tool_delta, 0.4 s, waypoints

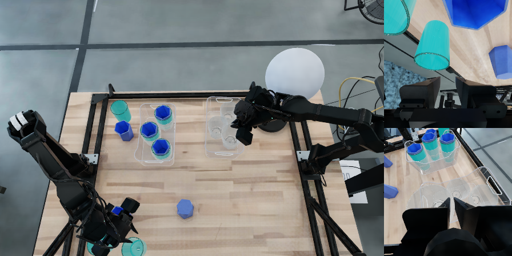R 155 845 418, -62 78 11, 29 10 95, 6. L -201 874 29, 57 74 -36, 49 5 87, 26. Camera 1018, -1 90 43, 100 1 0

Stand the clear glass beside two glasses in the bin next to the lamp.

R494503505499500500494 L504497507501501500501
